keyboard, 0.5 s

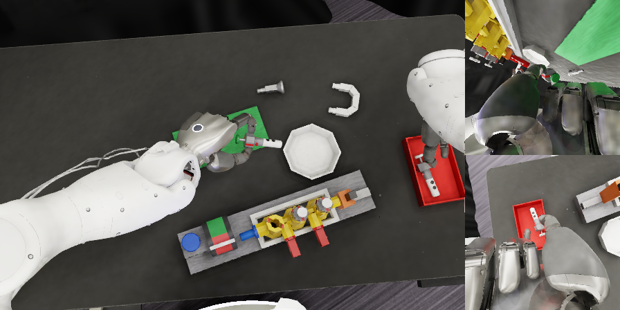R 417 870 215, 14 64 -76, -75 -43 -50, 35, tips -51 -76 200, -47 -118 198, -28 -76 99, -8 -78 92, 10 -84 81. L 33 867 250, 57 82 7, 8 -14 99, 25, tips -43 83 198, -42 118 199, -19 77 101, 2 79 94, 19 86 84. Camera 956, 0 97 25, 100 0 0

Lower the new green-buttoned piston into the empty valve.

R> z2 L> d18 r93 s49 i22 e27 j16 x25
